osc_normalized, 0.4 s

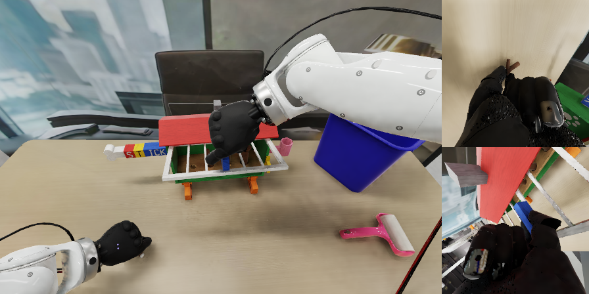R 479 -10 259, 19 0 -98, 6 -100 1, 10, tips -14 -141 199, -12 -155 192, -21 -125 110, -6 -125 109, 8 -117 98. L 355 232 20, 10 14 -99, 77 -64 -1, 8, tips -5 136 200, 1 148 191, -19 123 108, -9 124 94, 8 116 92. Camera 166 -8 612, 69 1 -72, 1 -100 0

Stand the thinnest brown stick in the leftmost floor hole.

[0.000, 0.000, 0.000, 0.000, 0.000, 0.000, 1.00, 0.000, 0.000, 0.000, 0.000, 0.000, 0.000, 0.000, 0.000, 0.000, 0.000, 0.000, 0.000, 0.000, 0.000, 0.000, 0.003, -0.002, 0.012, -0.003, -0.006, 0.000, 1.00, 0.000, 0.000, 0.000, 0.000, 0.000, 0.000, 0.000, 0.000, 0.000, 0.000, 0.000, 0.000, 0.000, 0.000, 0.000]
